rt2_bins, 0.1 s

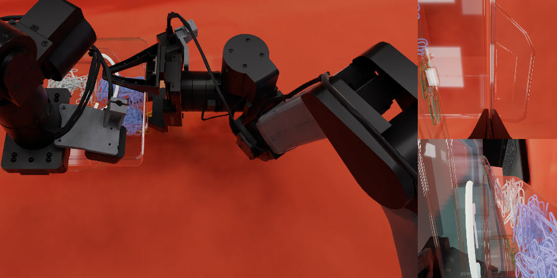R 321 95 116, 1 100 -1, -3 -1 -100, 88. L 222 169 119, -3 0 -100, -100 -1 3, 2. Camera 3 -8 712, 38 -3 -92, -1 -100 3

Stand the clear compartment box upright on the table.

0 128 127 128 128 128 128 27 128 128 128 128 128 128 255
